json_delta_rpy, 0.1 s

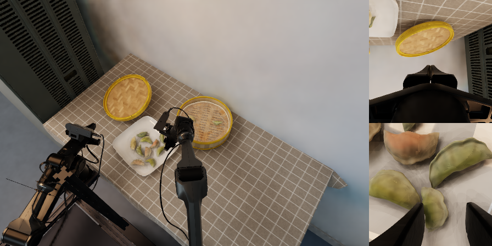R 344 90 39, -7 33 -94, 99 17 -1, 32. L 163 352 160, 88 31 -35, -30 95 8, 0. Camera -40 -284 1061, 42 31 -85, 59 -81 0

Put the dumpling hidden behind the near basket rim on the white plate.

{"right": {"position": {"x": 2.6, "y": -1.4, "z": 11.0}, "rotation": {"roll": 0.9, "pitch": 0.8, "yaw": -2.6}}}
